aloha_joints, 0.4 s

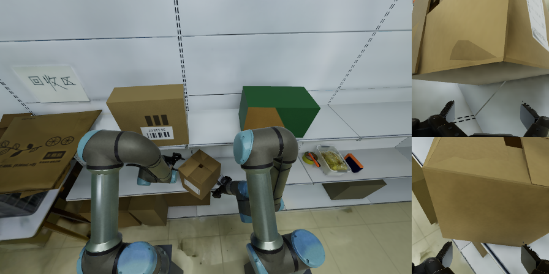R joints 97 -45 149 -227 -70 142, 395 -27 142, 47 41 -78, 76 -64 13, 88. L joints 83 -45 120 -192 -127 -56, 574 208 151, 27 -64 -72, -55 51 -66, 87. Camera -90 67 1123, 69 -4 -72, -7 -100 -1
[1.453, -0.792, 2.098, -3.344, -2.220, -0.982, 1.00, 1.692, -0.788, 2.598, -3.969, -1.213, 2.471, 1.00]

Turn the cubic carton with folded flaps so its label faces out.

[1.448, -0.786, 2.072, -3.284, -2.219, -0.974, 0.99, 1.693, -0.762, 2.597, -3.997, -1.200, 2.498, 1.00]
